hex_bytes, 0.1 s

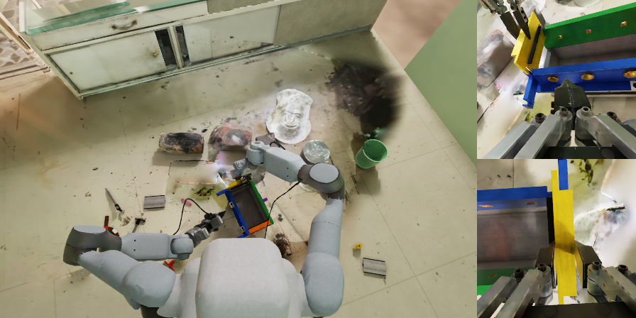R 28 1318 455, -24 96 -10, -42 -1 91, 20. L -47 1288 288, 56 55 62, 51 36 -78, 0. Camera 1509, 2 91 41, 100 -2 0

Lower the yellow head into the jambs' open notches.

7FB80581A800800800F05800800800800800800FFF
